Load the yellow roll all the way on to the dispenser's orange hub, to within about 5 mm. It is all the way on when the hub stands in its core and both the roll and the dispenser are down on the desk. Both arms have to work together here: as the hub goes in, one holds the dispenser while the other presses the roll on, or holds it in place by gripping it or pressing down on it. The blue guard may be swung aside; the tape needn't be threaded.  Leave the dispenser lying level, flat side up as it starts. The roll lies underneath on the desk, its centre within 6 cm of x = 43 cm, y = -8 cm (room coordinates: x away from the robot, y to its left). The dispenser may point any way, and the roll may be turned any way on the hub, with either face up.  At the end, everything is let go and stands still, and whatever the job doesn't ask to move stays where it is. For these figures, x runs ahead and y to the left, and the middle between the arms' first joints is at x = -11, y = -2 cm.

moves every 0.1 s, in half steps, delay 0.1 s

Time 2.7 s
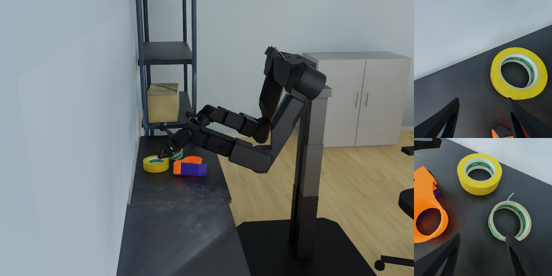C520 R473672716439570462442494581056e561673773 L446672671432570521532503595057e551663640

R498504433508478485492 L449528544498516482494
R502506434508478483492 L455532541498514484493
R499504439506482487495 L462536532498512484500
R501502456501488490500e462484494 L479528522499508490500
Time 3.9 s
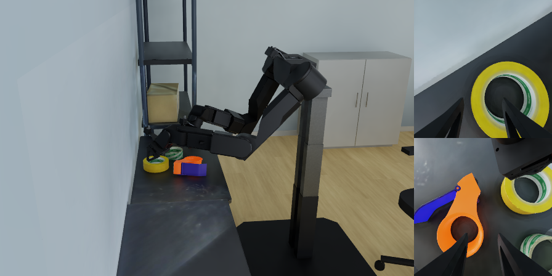C520 R473672695465582455421500561038e540665769 L434681683446579528545499589047e534651643

R502524496 L499502492
R502522496e488490515 L499502492
R502518498e488490515 L499502492
R501514506506496497500 L499502492e497494488
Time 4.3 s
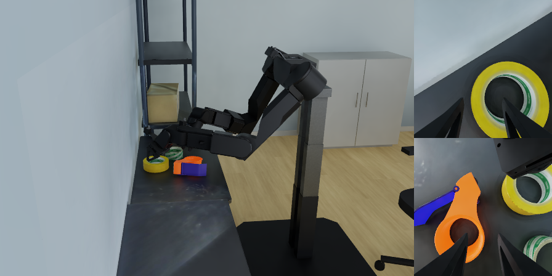C520 R473675694465583456421500562038e540665770 L434681683446579528545499589047e533651643

R495506506 L499502492
R496504504 L499500494
R497506506 L496496498
R497508506 L498496500
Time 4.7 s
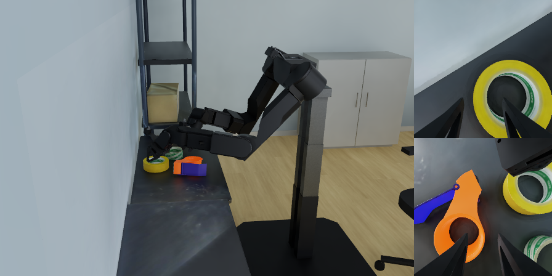C520 R473675694465583456421500561038e539664771 L434681682445579528545500589047e533650641

R498506504
R497506506
R498506504
R498506504
R498506504
R498506504
R498506504
R500504504
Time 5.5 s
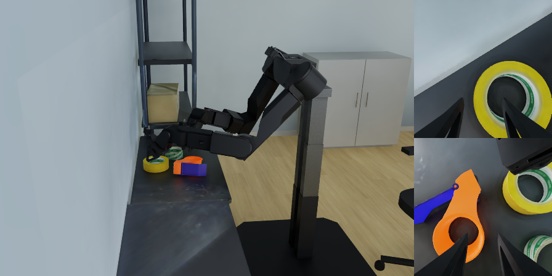C520 R473676694466583457421500562038e539664771 L434681682445579528545500589047e533650641

hold
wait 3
R502516500500502500500 L496514502
R502528498 L492524503
R506530499 L496526502
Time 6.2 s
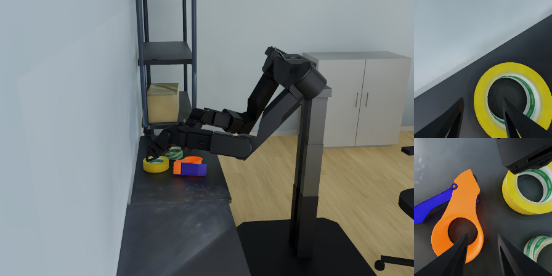C520 R473676694465583456421500562038e539664771 L433682682444578528545500589047e533650641

R510534501 L496522504
R508530501e503500512 L493516507
R508528501502502498500e500498514 L495516506
R507528505 L497516508
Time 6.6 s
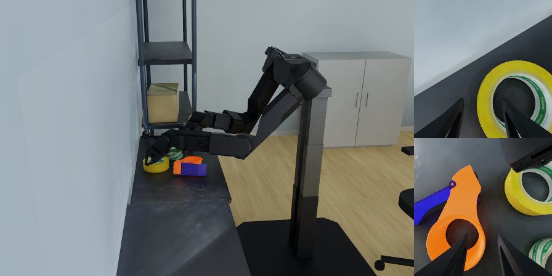C520 R473681694465583457422499562038e539664772 L432686681445579528544499590047e532649641

R504518498 L497512510
R506520499 L497512512
R506522499500502498500 L494510513
R508522499 L496508516e490490503
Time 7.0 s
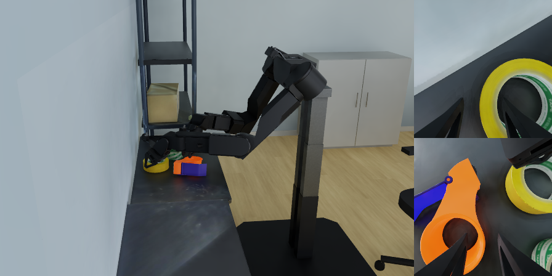C520 R473683694465583457422499562038e539664773 L431688681445579527543499590047e532648641

R508516499 L498506514
R508510499e501500506 L499500510
R506508499e499498506 L500500504
R504506500 L500500504
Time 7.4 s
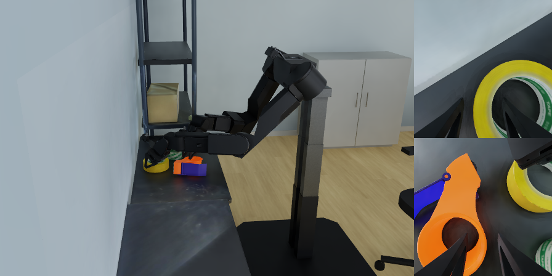C520 R474685694465584457422500563038e539664773 L431689683445579528545499589047e531647641

L500500504
L500500504
L500500504
L500500504
L499500506
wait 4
R500500498500500500462 L500498502500500500460
R502500498500500500462 L500498502500500500460
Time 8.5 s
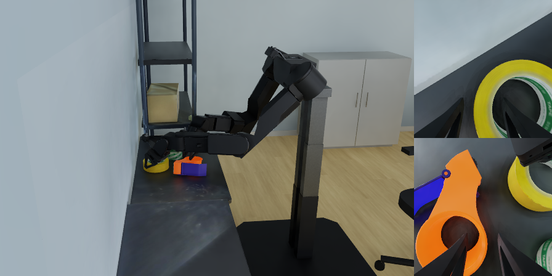C520 R474685694465584458422499563031e539664774 L431689682445579528545499590040e531647641

R502500498500500502476 L500498502500500500466
R500500500500500502494 L500500502500500500477
R502500498500500500494 L500500502500500500477
R502502500500500500494 L502500502500500500477
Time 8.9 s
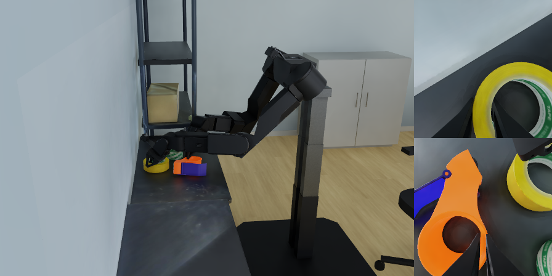C520 R474685694465583457422499563007e540664774 L431689682445579528544500590023e530647641

R509484509500502502494
R516468518500504504494
R517460542495500509494
R511460564495498511494
R502470569495500509494
